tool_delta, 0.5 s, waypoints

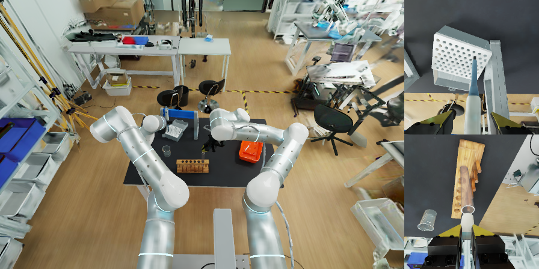R 26 1022 698, -60 80 -9, 17 1 -99, 12. L -268 1057 987, 6 72 70, -100 1 7, 39. Camera 1269, 1 77 63, 100 -2 0

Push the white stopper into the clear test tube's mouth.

R506500506500500500488 L500501500500501500501
